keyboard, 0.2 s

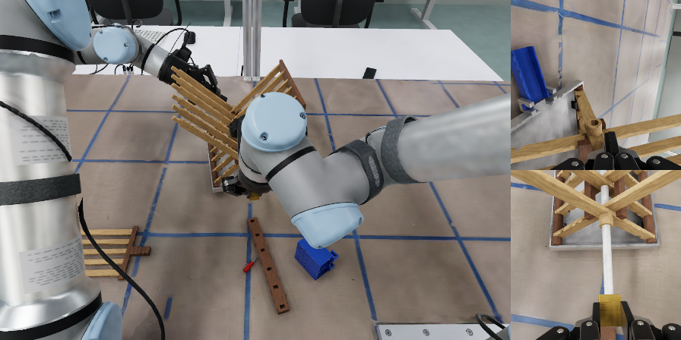R 4 513 434, -8 91 41, 98 0 19, 22. L -84 497 758, 87 48 -14, 49 -87 9, 0. Camera 630, 1 72 70, 100 -1 0

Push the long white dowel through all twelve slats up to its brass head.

R> a3 w13 x22 L> x1
